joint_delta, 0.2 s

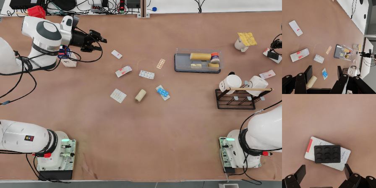R joints -18 43 -17 -94 17 133 -19, 578 -891 52, -1 0 -100, -38 -92 0, 89. L joints -10 -8 -11 -140 -74 139 21, 485 236 289, 20 -74 -64, 18 -61 77, 63. Camera -85 18 1038, 36 1 -93, 0 -100 -2

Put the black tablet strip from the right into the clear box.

R489540507544505500497500 L500500500500500500500499
